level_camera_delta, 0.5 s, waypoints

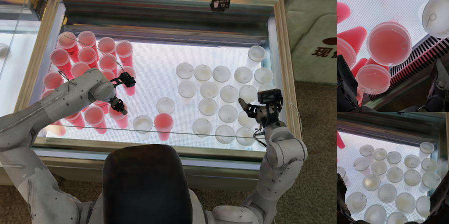R 330 881 443, -18 25 95, 98 -2 19, 126. L -208 1085 496, 13 98 13, 67 1 -74, 112. Camera 1331, 1 92 39, 100 -1 0

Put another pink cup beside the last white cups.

L494507498498501501501
